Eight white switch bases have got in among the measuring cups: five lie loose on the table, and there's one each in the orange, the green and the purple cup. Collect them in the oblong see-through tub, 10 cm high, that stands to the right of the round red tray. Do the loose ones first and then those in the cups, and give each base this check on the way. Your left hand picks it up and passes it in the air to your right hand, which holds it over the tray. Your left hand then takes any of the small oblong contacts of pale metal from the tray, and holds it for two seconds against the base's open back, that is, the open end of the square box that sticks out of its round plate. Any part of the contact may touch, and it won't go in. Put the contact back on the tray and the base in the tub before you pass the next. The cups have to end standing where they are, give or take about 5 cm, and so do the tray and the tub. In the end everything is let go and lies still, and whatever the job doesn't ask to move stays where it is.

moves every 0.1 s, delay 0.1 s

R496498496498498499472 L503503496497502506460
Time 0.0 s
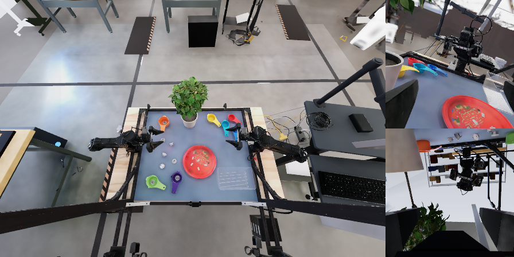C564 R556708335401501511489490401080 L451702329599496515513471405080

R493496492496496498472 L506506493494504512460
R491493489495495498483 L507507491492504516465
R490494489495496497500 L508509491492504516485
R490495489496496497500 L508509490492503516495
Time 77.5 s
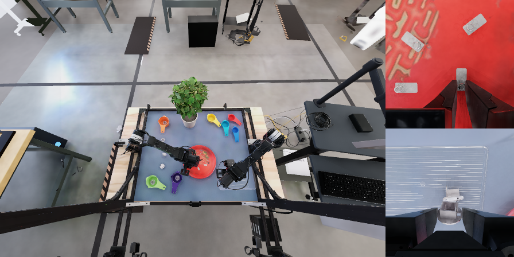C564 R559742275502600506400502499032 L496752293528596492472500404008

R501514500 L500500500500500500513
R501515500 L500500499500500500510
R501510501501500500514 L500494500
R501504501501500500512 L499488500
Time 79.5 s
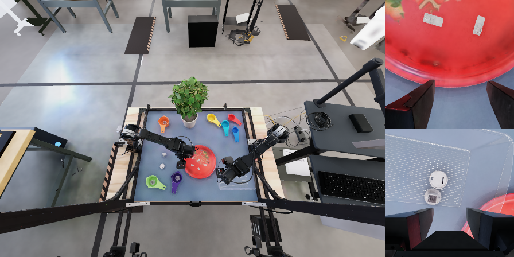C564 R553732276483598499403483481043 L482743301514597481502481402048

R493492503499493507500 L489500505496493505500
R491490503499492508500 L488499506495492506500
R491489504499491510500 L487499507495491507500
R495494503500495506500 L492499504497495504500
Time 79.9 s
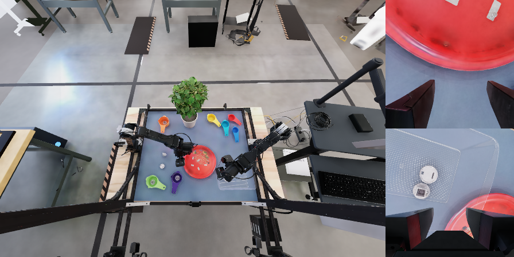C564 R550728277472596494409472471043 L477742303508597476514475404048

R494494502500495507500 L492500504497494504500
R492491503500493509500 L489499505496492506500
R493491503500493508500 L489499505496493506500
R493492504501493509508 L489500505496493507500
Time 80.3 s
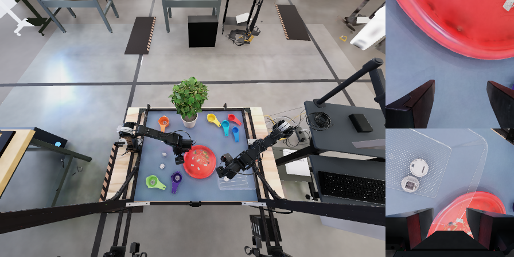C564 R547724278463592491415462463043 L473742305503596473526473407048

R492491504500492511508 L488500506496492508500
R492491503500492510505 L489499505497492507500
R491493503501493509500 L489500505497492507500
R490492504501492511500 L488500506497491507500
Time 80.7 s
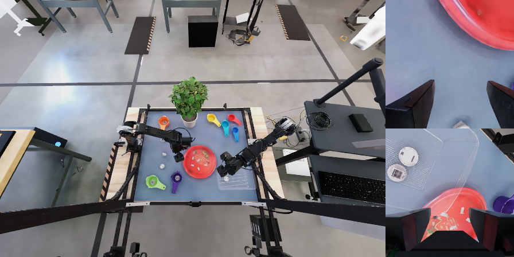C564 R544721279452587487425452456051 L469742307497595469537472412048

R491493504501493510500 L490499505497492506500
R490495504502493510500 L489499506497492507500
R488495504502493511500 L488499506497492508500
R490496504502494510500 L489499506497492507500
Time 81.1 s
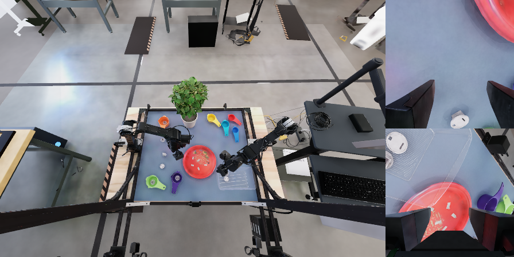C564 R540719281441579482438442447051 L465742310492593464550473418048

R489498505502494510500 L489500505498493507500
R488499505502493511500 L488501506498492508500
R489500504503494510500 L490500506498493507500
R490500503503494510500 L489500505498493508500
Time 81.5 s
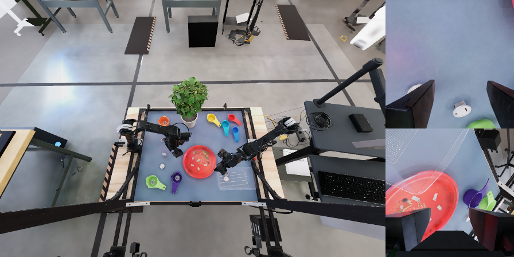C564 R535718282432570479452436440051 L461742312487591460562476425048

R490501504502495509500 L489499505498493507500
R489501505502495510500 L489500505498494507500
R494502503502497506500 L494500503499496504500
R494502502502497505500 L495500503500497504500
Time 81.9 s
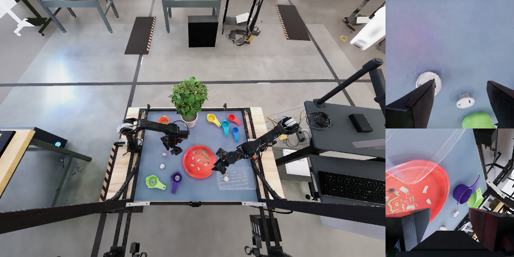C564 R531718284426562476464432437051 L457742314482589457569480430048

R493502503502497505500 L493499504500496504500
R492502503502497506500 L493499505499495505500
R494502503502497506500 L493500504499496505500
R494502502502498506500 L494500503499497504500
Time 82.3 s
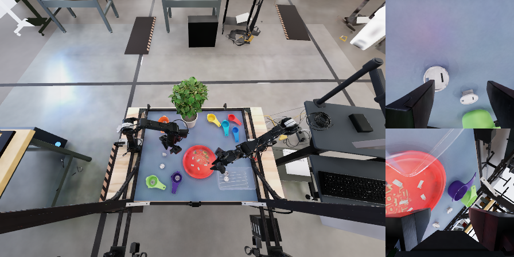C564 R529718285422557474471431434051 L454741315479587456574484434048

R495502502502498504500 L495500502500497503500
R496502501502498504500 L495500502500497503500
R496502502502498505500 L496500502500496504500
R496503502502497506500 L496499502499497504500
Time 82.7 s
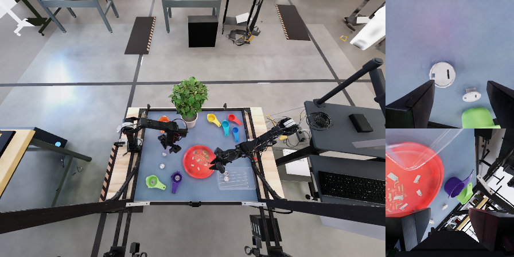C564 R527719285419552473478431432051 L453741316477586454577487437048

R496502502502497506500 L496500503499496504500
R496502502502498505500 L496499503500496504500
R496502501502498505500 L495500502500496505500
R496502502502498506500 L495500502500496505500
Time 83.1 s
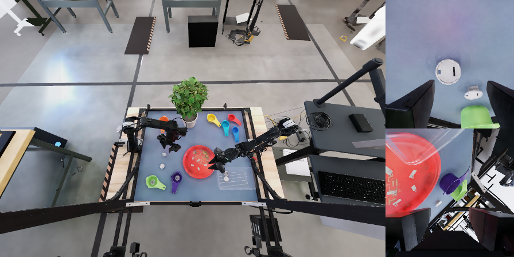C564 R525719286416546472486431429051 L451741317474584453581492441048

R496501502503498507500 L496500502500496505500
R496502502503497507500 L496499502500496505500
R496502501503497507500 L495499502499496506500
R496502503503498508500 L495500503499496506500
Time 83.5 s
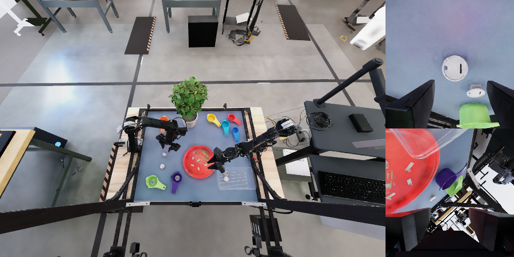C564 R524719287413539470494432427051 L449741318471582451584497445048

R498501501502499505500 L498500502500497503500
hold
hold
hold
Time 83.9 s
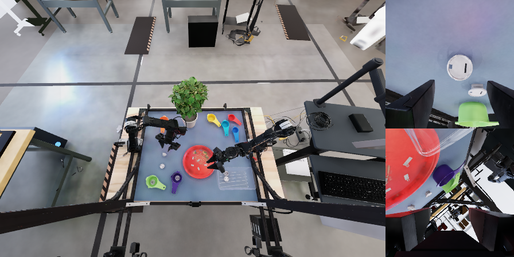C564 R523720287411535470499433425051 L448741318470581450586500448048

hold
L499507496500501500500
L496516491500503500500
L496519490500504500500
L495518490500504500500
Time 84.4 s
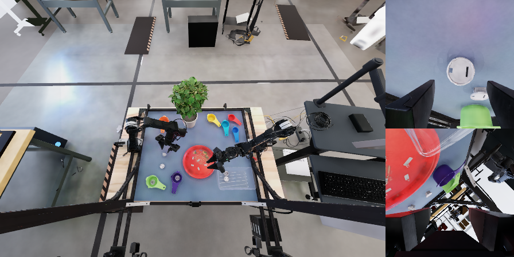C564 R523720287411535470499433425051 L447746316468581451584500445048

L495514492
L496511494
L498508495
L497507496
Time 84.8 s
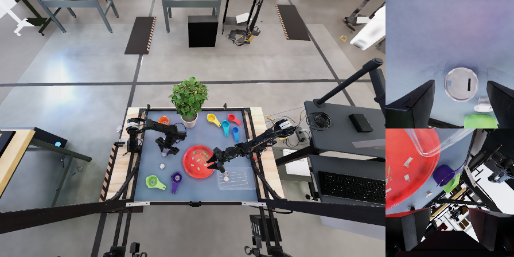C564 R523720287411535470499433425051 L446751313467581452583500444048

L498506497
L498505497
L499502499500500500460
L500501500500500500460
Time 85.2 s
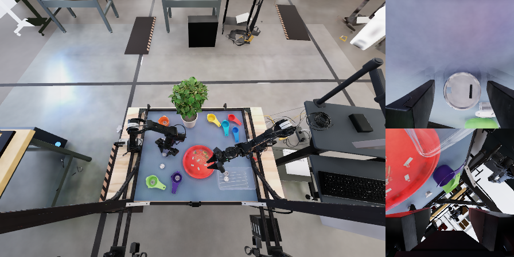C564 R523720287411535470499433425051 L445752312467581452583500444037

L501500500500500500464
L501500500500500500469
L500500500500500500468
L500500500500500500469
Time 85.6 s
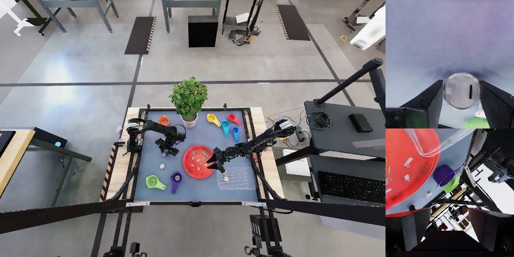C564 R523720287411535470499433425051 L445752312467581452583500444033

L500492500
L500484500
L500473500
L500467500
L500478499
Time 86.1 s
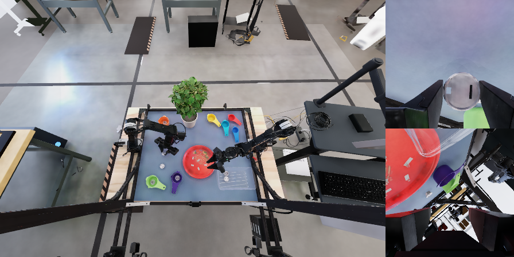C564 R523720287411535470499433425051 L445743312467581452583500444033

L500493499
hold
hold
hold
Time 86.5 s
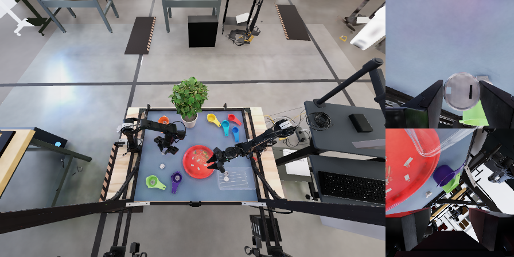C564 R523720287411535470499433425051 L445741312467581452583500444033

hold
L509492497503495497490
L518484495505490494490
L529475491505487493490
L535470489505486492490
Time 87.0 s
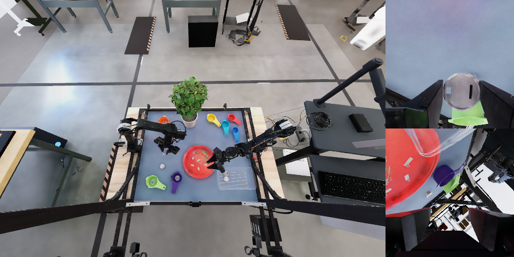C564 R523720287411535470499433425051 L452736310477586453588498453033

L537468488505487492490
L537468488504486492490
L537467488504487492490
L537467489504486492490
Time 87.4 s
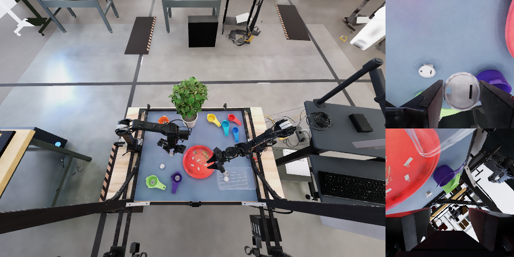C564 R523720287411535470499433425051 L467723305495590457595491470033

L536469489503486492490
L535471489502486492490
L532479490502487492490
L529486491502486492490
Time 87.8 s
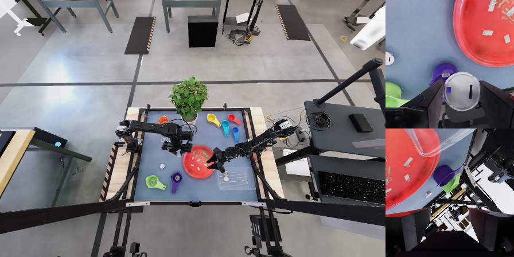C564 R523720287411535470499433425051 L480713301513591462597481488033

L529493491502486491490
L530496491501486491490
L530500490500487491490
L530501491500487491490
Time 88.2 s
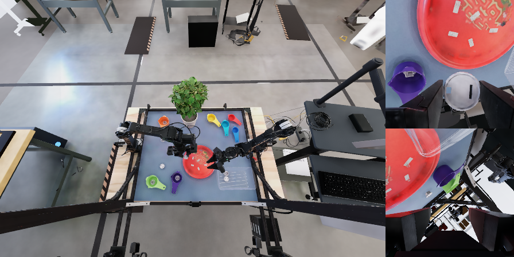C564 R523720287411535470499433425051 L492711298531590468595470506033

L530503491500487491490
L529503491500486491490
L529503491499486491490
L530502492499487491490
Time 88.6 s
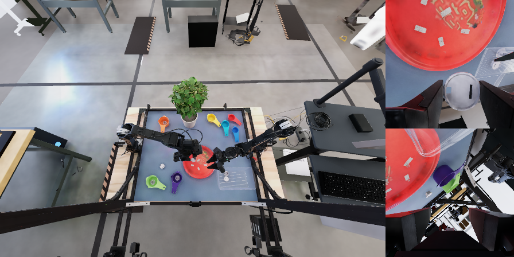C564 R523720287411535470499433425051 L504713294547585476588458523033

L530503492499488491490
L530503491498488490490
L527503492497487489490
L523503494498488490490
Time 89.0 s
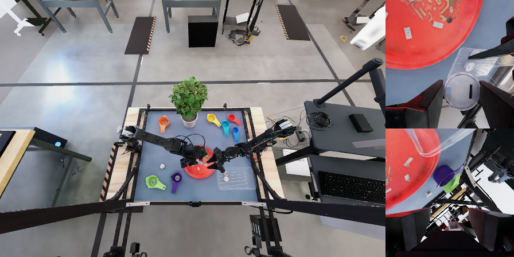C564 R523720287411535470499433425051 L515715291562577483576447538033

L513503496499493494490
L510503497498494495490
L511504499498493494490
L509504499499495495490
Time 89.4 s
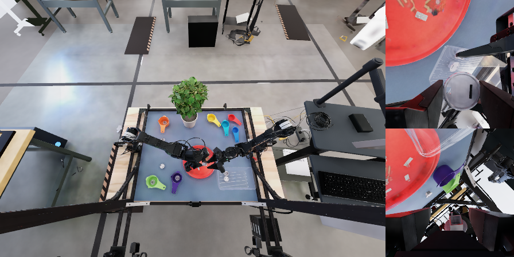C564 R523720287411535470499433425051 L520716289570571489566442547033

L506504499
L506504500
L504502499
L503502500
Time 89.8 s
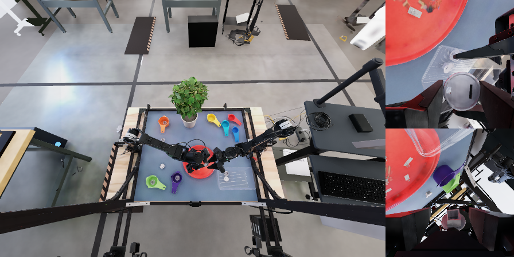C564 R523720287411535470499433425051 L522718289571569490564441548033

L504502499
L503502500
L503501500
L503502499
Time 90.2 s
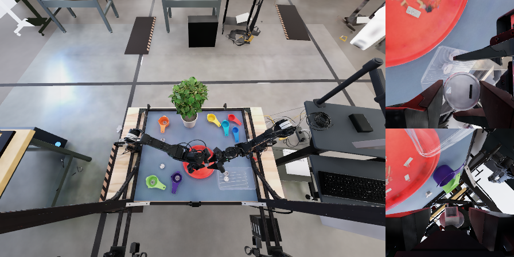C564 R523720287411535470499433425051 L523719289571569490564440548033

L504503499
L504503499
L503501500
hold
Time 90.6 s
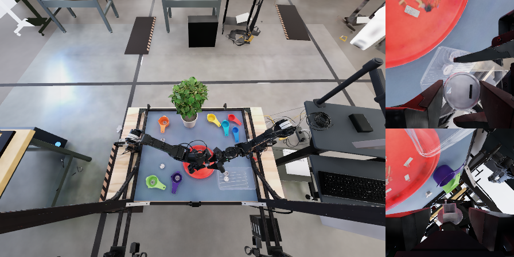C564 R523720287411535470499433425051 L525720289571569490564441548033

hold
hold
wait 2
R500500500500499500460
R500500500500500500460
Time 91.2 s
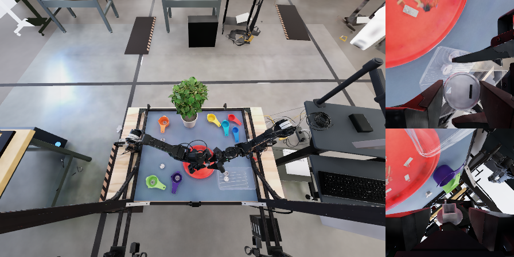C564 R523720287411535470499433425039 L525720289571569490564440548033

R500500500500500500461
R500500500500500500468
R500500500500500500468
R500500500500500500468
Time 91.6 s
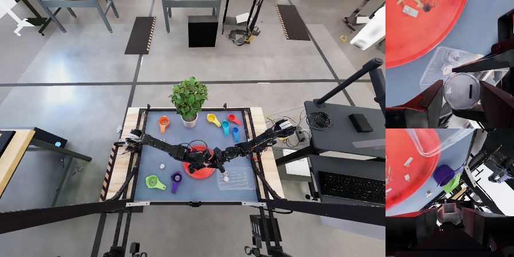C564 R523720287411535470499433425032 L525720289571569490564440548033

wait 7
L499501499500500500514
L500500500500499500512
L500500500500500500510
hold
hold
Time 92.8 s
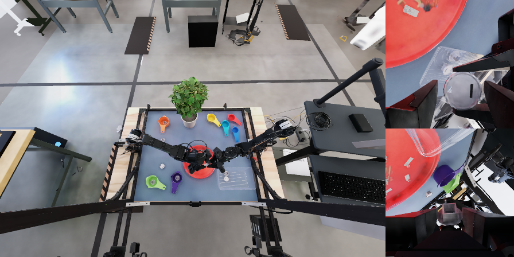C564 R523720287411535470499433425032 L525720289571569490564440548043

hold
L495497500
L490493501501501501500
L488490502
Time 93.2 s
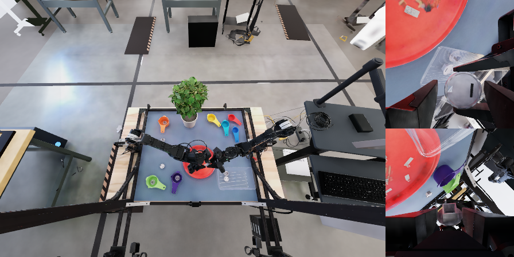C564 R523720287411535470499433425032 L523719289571570490565441548043

L488490502
L493495501
L492500502507506501500
L490502502513512502500
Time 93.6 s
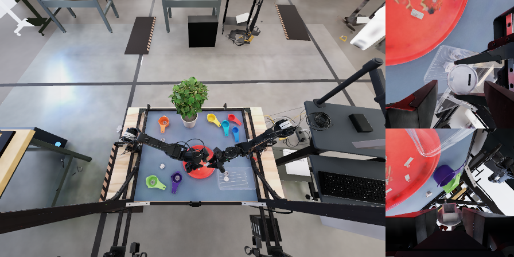C564 R523720287411535470499433425032 L519716289570570490566440544043

L488505502515515502485
L489508502514515502485
L490509502514515502490
L491509502514515502500
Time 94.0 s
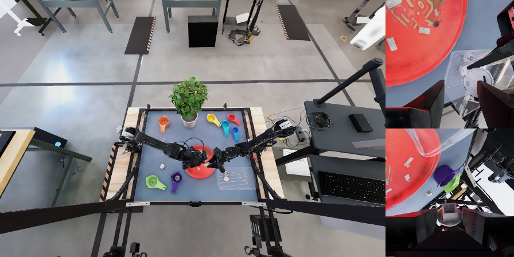C564 R523720287411535470499433425032 L515719290566575490575436516029

R500500500502500493490 L491510502514515502500
R500501500505500486490 L491511502514516502500
R500501500506500482490 L491511502514516502500
R501501500507500482490 L491511501513516502500
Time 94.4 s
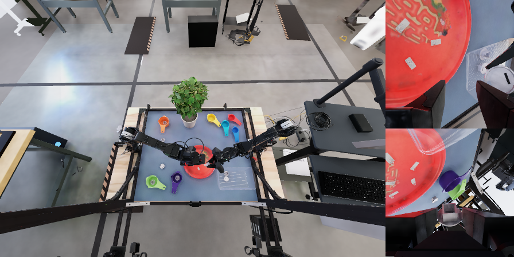C564 R523721287418550472489439422032 L511723291561579490577438486028

R501500500506500483490 L491511501513516503500
R501501500506500483490 L491511502513516503500
R501501500506500483490 L491511502513516502500
R501501501507500482490 L492511502512517502500
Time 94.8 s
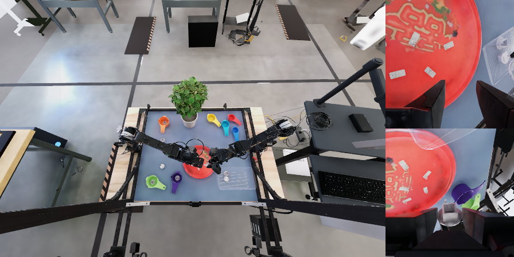C564 R523721287433570478476450417032 L507727291556583490573446459028

R501500500491515484490 L492511502512517503500
R500500500475532487490 L491511502511517503500
R500500500468541488490 L491512502511517502500
R500501500468541488490 L491511501511518502500
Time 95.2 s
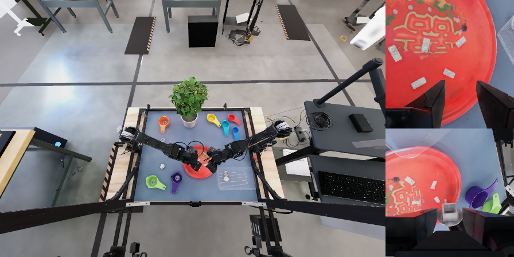C564 R523721287441578482440442446032 L504732292550586490562457435028

R500500500481524493490 L495506501507511501500
R500500500483522494490 L496505501506510501500
R500499500479526493490 L494508501507511502500
R500500500480526492490 L495507501507511502500
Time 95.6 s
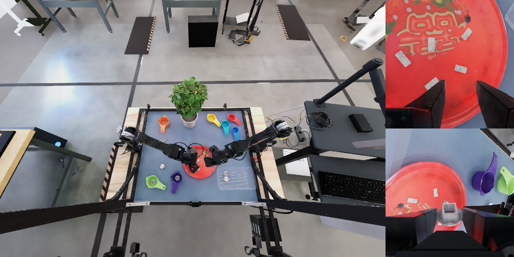C564 R523721288442579482420440492032 L501734292546588490550465421028

R500500499482523493490 L495507501506510502500
R500499500482523494490 L495506501506510501500
R500500500481524493490 L495506501506511501500
R500500500487517495490 L496505501504508501500
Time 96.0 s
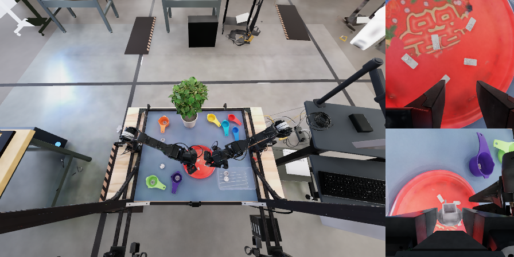C564 R523721288443580482420451533032 L499737292543590491539473412028

R500500500487517495490 L497504501503508501500
R500500500485519495490 L496505501504508502500
R500500500484520494490 L496505500505509502500
R500500500485519494490 L496504501505509501500
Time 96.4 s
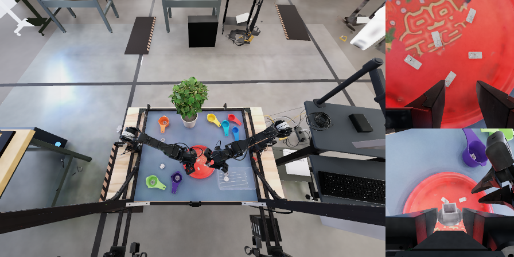C564 R523721288444581481429465561032 L498739292540591491529478407028

R500499500491511497490 L498503500503506500500
R500499500488515496490 L498503501504507501500
R500500500483522494490 L498503501505510501500
R500499500479528492490 L497504501506512501500
